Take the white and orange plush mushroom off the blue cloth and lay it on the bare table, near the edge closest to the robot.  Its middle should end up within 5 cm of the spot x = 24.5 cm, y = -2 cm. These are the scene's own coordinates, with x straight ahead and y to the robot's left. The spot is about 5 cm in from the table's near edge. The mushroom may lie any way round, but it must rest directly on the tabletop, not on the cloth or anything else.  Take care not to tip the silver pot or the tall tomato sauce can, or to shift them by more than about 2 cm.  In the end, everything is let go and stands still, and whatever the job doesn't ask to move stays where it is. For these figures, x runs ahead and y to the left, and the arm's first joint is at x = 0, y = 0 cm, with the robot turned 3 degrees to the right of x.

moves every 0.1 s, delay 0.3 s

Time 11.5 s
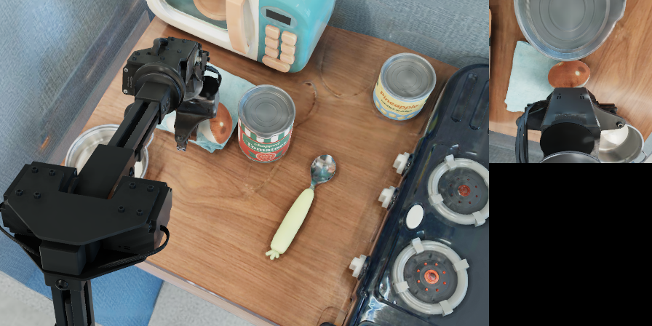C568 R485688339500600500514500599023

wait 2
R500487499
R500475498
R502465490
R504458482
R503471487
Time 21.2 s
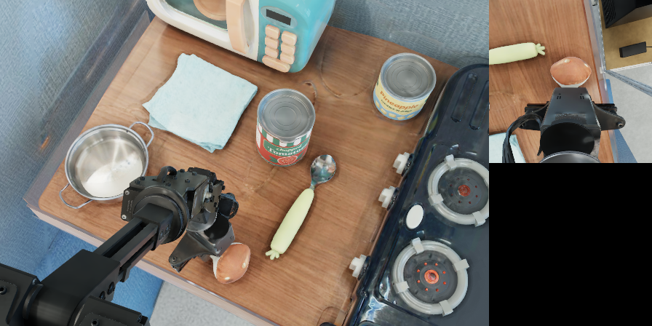C568 R492689300507600493563501577016

R500500500500500500521
R500500500500500500521
R500500500500500500512
hold
hold
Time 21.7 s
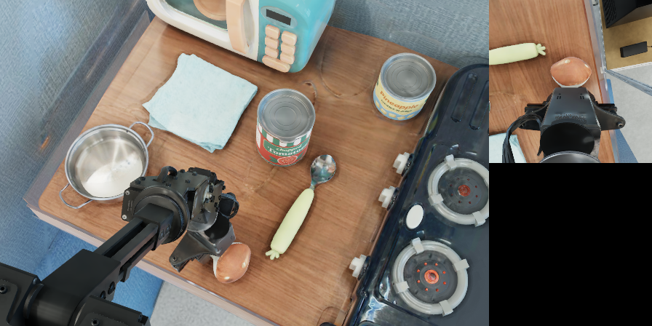C568 R492689300507600494563500577029

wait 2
R498483503
R496466506
R495453507
R495447509
R496466506
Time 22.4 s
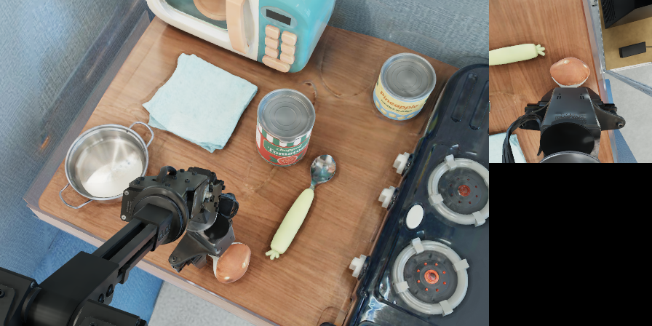C568 R492687300507599492564502577036

R496486504
R496496500
R496498500
R497498500
R497497500
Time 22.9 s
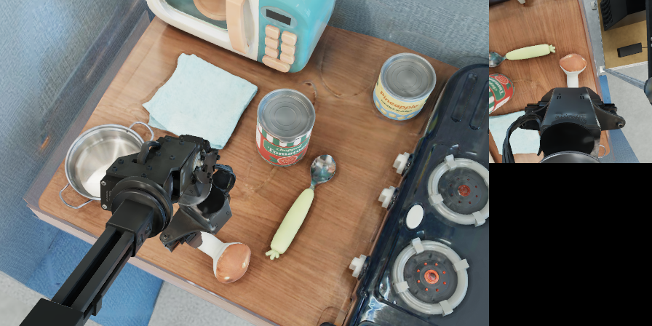C568 R492672302509599494564499577036

R497498500
R499499501
R499499501
hold
hold
hold
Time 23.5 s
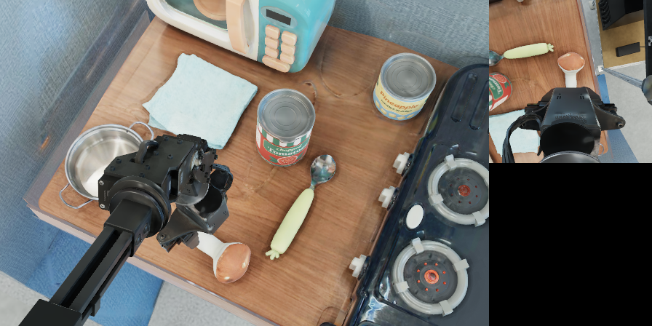C568 R491672302508599493564500577036

hold
R514500504502496503500
R529500509503492506500
R528500506502497504500
R530503504501498504500
R534503507502494506500
R540503508502494506500
R527504503500498504500
R526504503500497504500
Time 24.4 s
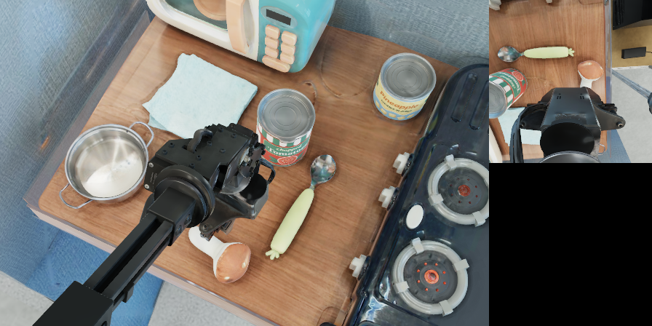C568 R501670306501600500552500586036

R531503506502493506500
R538504507502493506500
R527505502500498504500
R524505508500497505500
R526504516502493507500
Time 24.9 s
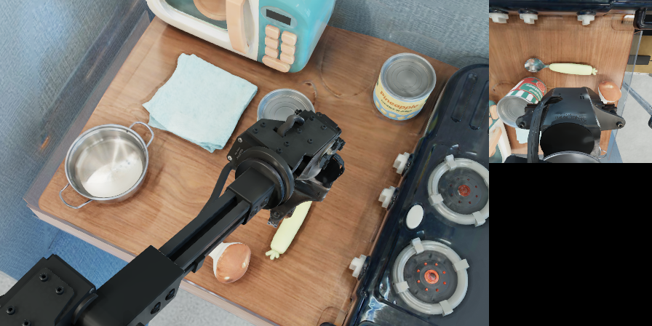C568 R518670311492600504538500592036

R532506520503492507500
R518510524501493507500
R505514529501494506500
R496514530501493506500
R494511521500494504500
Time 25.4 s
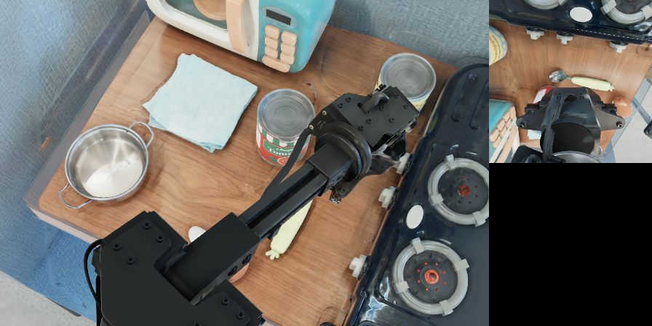C568 R529670320482598506528499596036

R496517511499497502500
R498520506
R499520504
R499517504
R500514505
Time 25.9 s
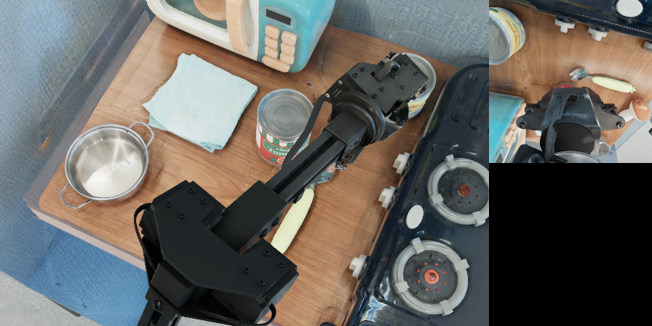C568 R528675328476597505522500598036

R500512504
R500511504
R500511504
R501511504
R501511503
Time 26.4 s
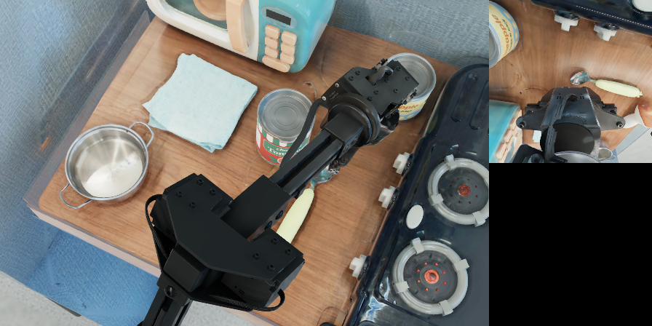C568 R527680330474597504521502598036

R501508502
R502505501
R501504501
R501504501
R502504501
